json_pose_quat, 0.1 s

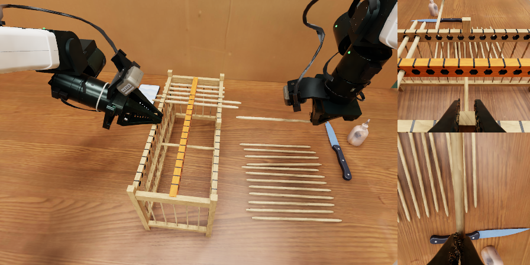R 397 -280 164, 16 -2 -99, 99 -1 16, 5. L 351 79 187, -3 -91 -41, -100 4 0, 12. Camera 23 -31 523, 66 3 -75, 7 -100 2
{"right": {"position": [0.397, -0.280, 0.164], "rotation": [0.064, 0.709, 0.700, 0.051], "gripper": 0.005}, "left": {"position": [0.351, 0.079, 0.187], "rotation": [0.392, 0.582, -0.604, 0.378], "gripper": 0.012}}

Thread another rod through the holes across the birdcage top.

{"right": {"position": [0.394, -0.267, 0.177], "rotation": [0.077, 0.718, 0.689, 0.069], "gripper": 0.000}, "left": {"position": [0.352, 0.080, 0.180], "rotation": [0.394, 0.586, -0.605, 0.367], "gripper": 0.000}}
